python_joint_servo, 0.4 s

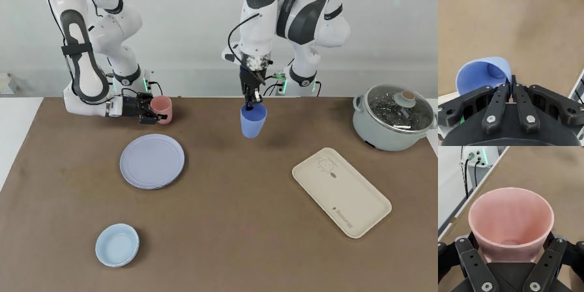R joints 50 -9 -55 -160 61 108 -152, 280 -208 58, -21 91 -37, 97 22 0, 75. L joints -15 -11 -26 -120 -1 113 39, 410 95 219, 7 3 -100, -97 -24 -7, 5. Camera 1036 -37 902, -57 4 -82, 3 100 3
right.servo_j([0.870, -0.160, -0.968, -2.796, 1.073, 1.892, -2.661])
right.gripper.move(0.075)
left.servo_j([-0.261, -0.189, -0.457, -2.095, -0.026, 1.967, 0.675])
left.gripper.move(0.005)

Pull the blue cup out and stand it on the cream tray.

right.servo_j([0.876, -0.163, -0.959, -2.796, 1.064, 1.914, -2.653])
right.gripper.move(0.035)
left.servo_j([-0.224, -0.223, -0.385, -2.157, -0.035, 2.018, 0.801])
left.gripper.move(0.000)
